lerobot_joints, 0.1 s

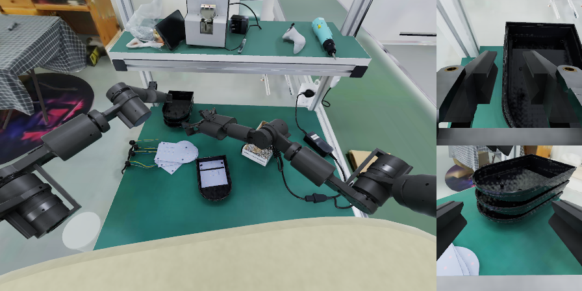R joints -53 86 50 -65 35 25 -12, 726 7 94, 73 57 -37, 62 -79 1, 77. L joints -141 -101 144 -48 -2 50 -47, 834 115 122, 73 -19 -65, -22 -98 3, 26. Torso joints 161. Base. Head -8 51. Camera 117 -8 668, 62 -9 -78, -15 -99 0
{"right_j1.pos": -53.4, "right_j2.pos": 86.2, "right_j3.pos": 50.0, "right_j4.pos": -64.7, "right_j5.pos": 35.4, "right_j6.pos": 24.6, "right_j7.pos": -11.6, "right_grip.pos": 100, "left_j1.pos": -140.5, "left_j2.pos": -101.4, "left_j3.pos": 144.3, "left_j4.pos": -48.1, "left_j5.pos": -1.7, "left_j6.pos": 49.9, "left_j7.pos": -46.6, "left_grip.pos": 33, "t1.pos": 160.8, "forward.pos": 0.0, "left.pos": 0.0, "turn_left.pos": 0.0, "pan.pos": -8.0, "tilt.pos": 50.9}

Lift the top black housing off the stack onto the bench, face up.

{"right_j1.pos": -53.4, "right_j2.pos": 86.2, "right_j3.pos": 50.0, "right_j4.pos": -64.7, "right_j5.pos": 35.4, "right_j6.pos": 24.6, "right_j7.pos": -11.6, "right_grip.pos": 100, "left_j1.pos": -140.5, "left_j2.pos": -101.8, "left_j3.pos": 144.7, "left_j4.pos": -46.9, "left_j5.pos": 0.1, "left_j6.pos": 48.8, "left_j7.pos": -46.6, "left_grip.pos": 36, "t1.pos": 160.8, "forward.pos": 0.0, "left.pos": 0.0, "turn_left.pos": 0.0, "pan.pos": -7.9, "tilt.pos": 50.8}
